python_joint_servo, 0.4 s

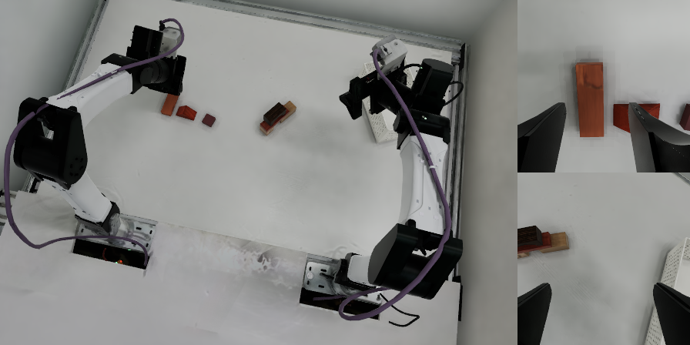R joints -5 88 72 -22 -41 -26, 423 -229 235, 62 61 -48, 70 -72 -1, 86. L joints -6 103 69 -23 0 -2, 416 257 78, 53 -6 -85, -8 -100 3, 51. Camera -31 -84 998, 26 5 -96, 21 -98 0
right.servo_j([-0.088, 1.538, 1.265, -0.380, -0.709, -0.460])
right.gripper.move(0.086)
left.servo_j([-0.111, 1.795, 1.202, -0.404, 0.005, -0.032])
left.gripper.move(0.051)

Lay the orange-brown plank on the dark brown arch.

left.servo_j([-0.102, 1.819, 1.213, -0.450, -0.005, -0.012])
